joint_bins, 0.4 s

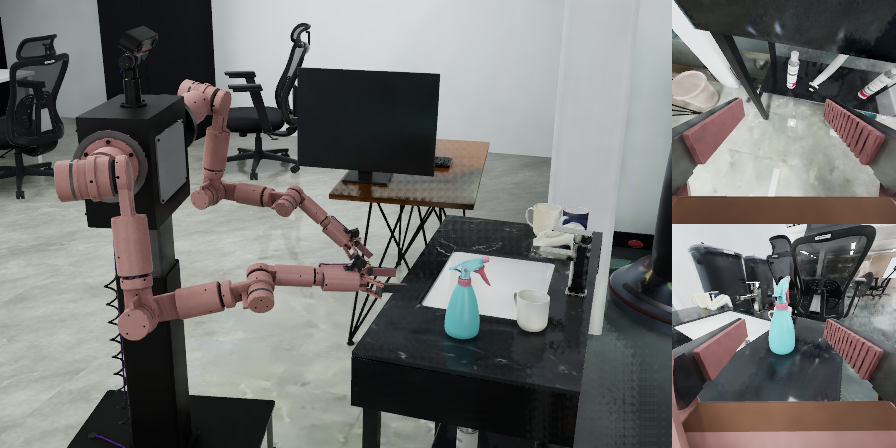R joints -85 86 97 -97 36 20 -22, 692 -240 153, 95 29 -13, 30 -96 0, 81. L joints -81 -99 95 -100 18 44 -25, 574 440 -92, 73 0 -68, 0 -100 0, 81. Torso joints 135. Base. Camera 735 -1920 902, -11 93 -34, 99 11 0

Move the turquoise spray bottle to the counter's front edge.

128 128 128 128 128 128 128 252 128 128 128 128 128 128 128 255 128 142 128 134
